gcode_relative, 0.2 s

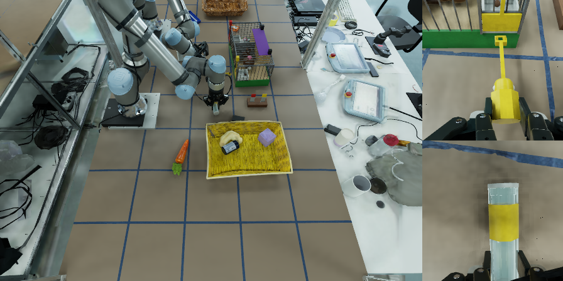R 450 -358 25, -1 0 -100, 99 14 -1, 31. L 429 -156 89, 64 2 -77, 5 -100 3, 30. Camera 428 -1120 979, 0 50 -87, 100 0 0

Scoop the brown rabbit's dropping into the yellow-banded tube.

T1 G91 G1 X0.6 Y-0.1 Z0.5 A0.0 B0.0 C0.0 S53.7
T2 G91 G1 X-0.6 Y-0.1 Z2.0 A-0.1 B-0.1 C-0.1 S0.0
